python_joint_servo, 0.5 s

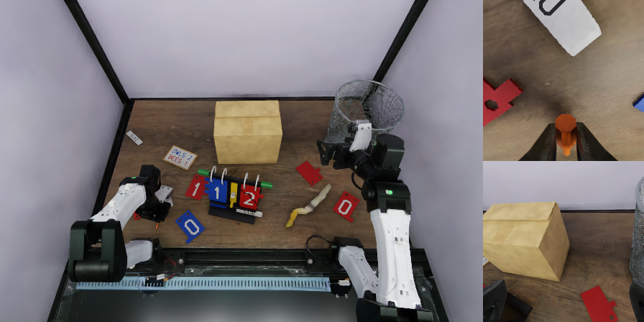R joints -6 46 57 -37 -24 3, 275 -259 323, 86 32 -40, 25 -94 -22, 93. L joints -1 71 33 -54 -1 16, 151 314 29, -3 2 -100, -26 -97 -1, 13. Camera -172 3 959, 52 1 -86, 0 -100 -1
right.servo_j([-0.097, 0.799, 0.994, -0.640, -0.421, 0.044])
right.gripper.move(0.093)
left.servo_j([-0.023, 1.233, 0.567, -0.943, -0.026, 0.275])
left.gripper.move(0.013)

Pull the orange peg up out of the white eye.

left.servo_j([-0.029, 1.249, 0.542, -0.952, -0.025, 0.269])
left.gripper.move(0.000)
